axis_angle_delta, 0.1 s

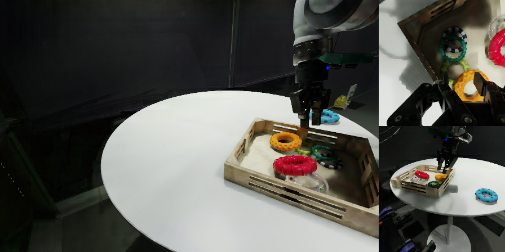R 503 51 87, -31 14 -94, 11 99 11, 46. Camera 281 573 350, 76 -43 -48, -51 -86 -5

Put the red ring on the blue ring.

position: -0.9 4.3 0.0; rotation: 0.65 0.75 -0.10 5.8; gripper: 4.5
